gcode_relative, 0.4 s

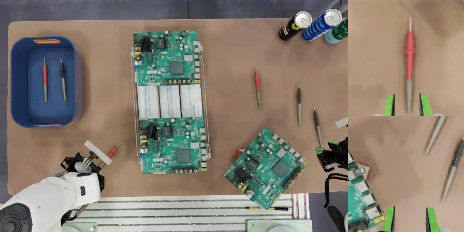R 386 -429 154, 12 6 -99, 40 -92 0, 36. L 326 242 80, 12 -9 -99, -63 -78 0, 26. Camera 455 0 846, 4 -1 -100, -1 -100 1

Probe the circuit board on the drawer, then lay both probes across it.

T1 G91 G1 X30.0 Y-46.3 Z-11.8 A1.1 B-3.2 C-11.2 S26.6
T2 G91 G1 X0.0 Y0.0 Z0.0 A0.0 B0.0 C0.0 S25.6
